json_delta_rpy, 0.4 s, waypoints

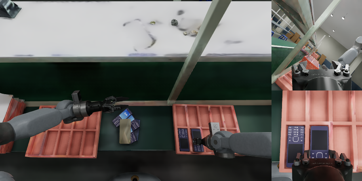R 330 -366 47, 19 0 -98, -4 -100 0, 54. L 461 38 329, 11 -99 12, -77 -1 64, 75. Camera 155 3 1024, 47 -1 -88, -1 -100 1

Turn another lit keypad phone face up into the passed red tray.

{"right": {"position": {"x": 4.5, "y": 1.0, "z": 0.4}, "rotation": {"roll": 0.0, "pitch": -0.3, "yaw": -0.1}, "grip": 0.68}, "left": {"position": {"x": 0.0, "y": -0.1, "z": 0.2}, "rotation": {"roll": -0.4, "pitch": 0.0, "yaw": -0.4}, "grip": 0.75}}
